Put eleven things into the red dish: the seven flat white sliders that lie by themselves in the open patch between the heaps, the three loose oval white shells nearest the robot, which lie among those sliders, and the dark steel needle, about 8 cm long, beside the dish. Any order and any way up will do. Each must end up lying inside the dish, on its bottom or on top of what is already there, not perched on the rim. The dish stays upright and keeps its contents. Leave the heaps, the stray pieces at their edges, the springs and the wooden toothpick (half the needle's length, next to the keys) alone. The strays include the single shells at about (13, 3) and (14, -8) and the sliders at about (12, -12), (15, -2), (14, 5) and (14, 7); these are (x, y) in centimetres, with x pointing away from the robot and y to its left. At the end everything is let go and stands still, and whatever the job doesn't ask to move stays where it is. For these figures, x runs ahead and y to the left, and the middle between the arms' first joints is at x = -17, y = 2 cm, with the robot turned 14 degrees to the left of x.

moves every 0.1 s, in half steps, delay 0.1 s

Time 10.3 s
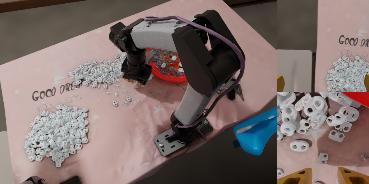C562 R497672351501600497592498461027 L392604313479587544589500545094

R492518499
R492510499
R493504497
R493502495
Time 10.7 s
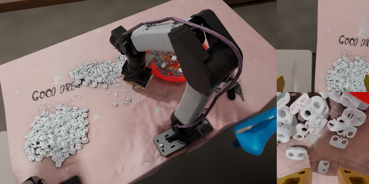C562 R497675351500600498592499461027 L392604313479587544589500545094

R496502494
R496502494
R498500495
hold
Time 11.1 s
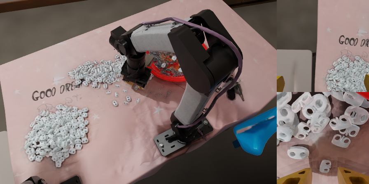C562 R496675351500600499592500460027 L392604313479587544589500545094

hold
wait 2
R500508500
R500516500500502500500
R498520499
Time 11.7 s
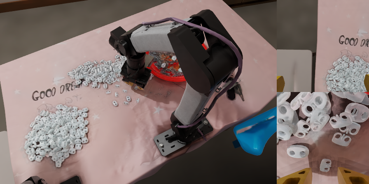C562 R496675350499600498592500460027 L392604313479587544589500545094

R497518501
R497514503
R498512504
R499512502504500502479
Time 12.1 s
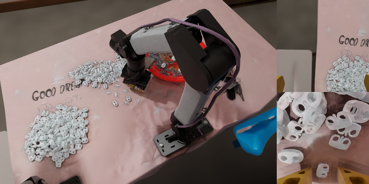C562 R497677349500600497591499459027 L392604313479587544589500545094

R499512502502500501479
R507512499501500498490
R507512499
R507512499
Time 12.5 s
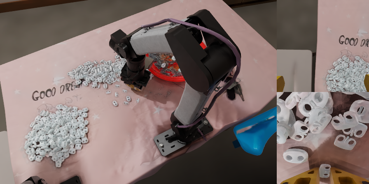C562 R496677350498600498591501459011 L392604313479587544589500545094

R507512499
R506496501
R504482500
R504466500
R504450500
R499452506
R499462508
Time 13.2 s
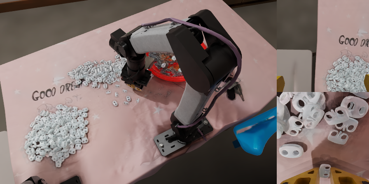C562 R496675349500600497591499459011 L392604313479587544589500545094

R502478505
R502484505
R499484508
R498484510
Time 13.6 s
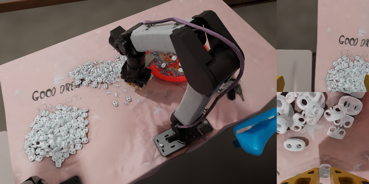C562 R497673349500600496591498459011 L392604313479587544589500545094

R496484509
R497488507
R500494504
hold
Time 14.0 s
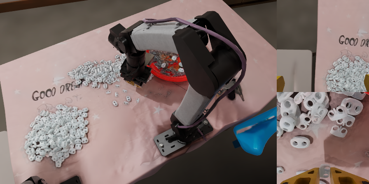C562 R496671350499600498591500459011 L392604313479587544589500545094

hold
hold
hold
R510484513
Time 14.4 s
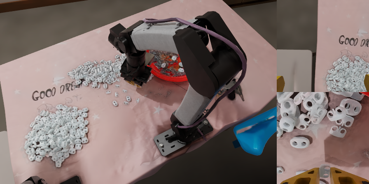C562 R496671350499600498591500459011 L392604313479587544589500545094

R519470526
R542460553500496500490
R563458571500492500490
R581476585499488497504
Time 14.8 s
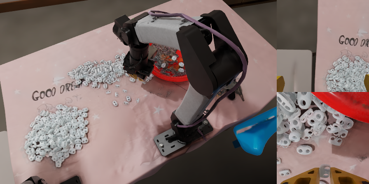C562 R500666356498600500590502457011 L392604313479587544589500545094

R589494591495484496500
R582524582493480495500
R573542573493478497490
R547552551494478498490
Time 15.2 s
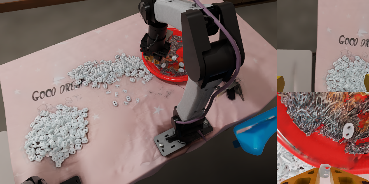C562 R514664371499600500591501457011 L392604313479587544589500545094

R528556545499480502504
R512546532501486503500
R504536521503490503500
R499526513501494503514
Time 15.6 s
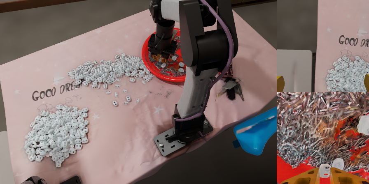C562 R520670377500600498593499464011 L392604313479587544589500545094

R498522506499496502512
R498522499497498501508
R499520497
R500520496
